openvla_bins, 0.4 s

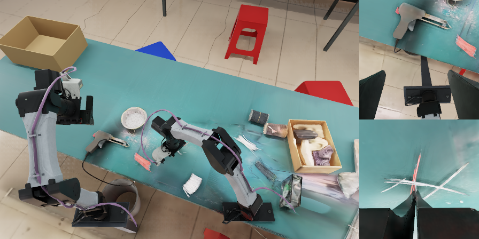R -3 138 1050, 3 54 84, -72 -57 39, 0. L -372 7 788, 2 7 100, 100 1 -2, 87. Camera 978, 0 -53 -85

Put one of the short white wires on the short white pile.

125 118 109 137 119 133 0 128 128 128 128 128 128 255
